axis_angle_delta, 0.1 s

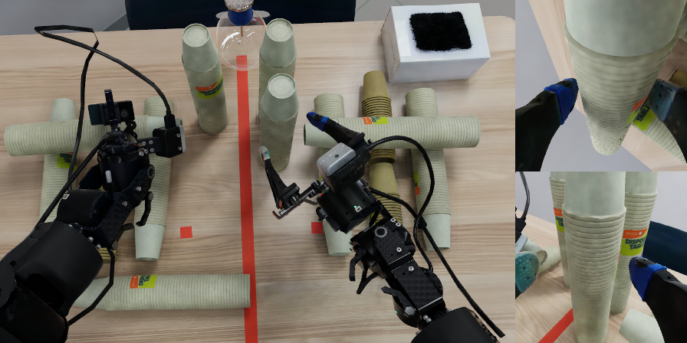R 389 -66 180, 82 57 -1, 57 -82 0, 75. L 443 204 76, 57 31 -76, -79 -3 -61, 59. Camera 131 -12 818, 31 -2 -95, -5 -100 0

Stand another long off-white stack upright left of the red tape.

right position: -3.1 -3.6 0.3; rotation: -0.93 0.31 0.18 8.6; gripper: 7.1
left position: 0.1 -0.2 0.0; rotation: -0.02 -0.07 -1.00 0.7; gripper: 4.0
